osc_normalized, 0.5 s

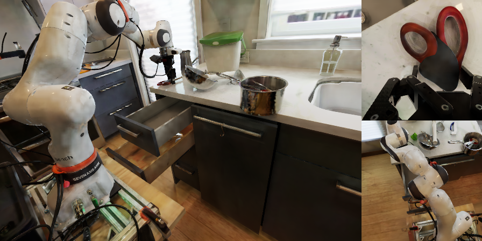R 697 235 10, -2 0 -100, 45 89 -1, 68. Camera -87 -569 366, 62 61 -50, 64 -76 -13

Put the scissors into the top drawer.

[-0.418, -0.089, 0.206, 0.002, 0.012, 0.016, 0.34]
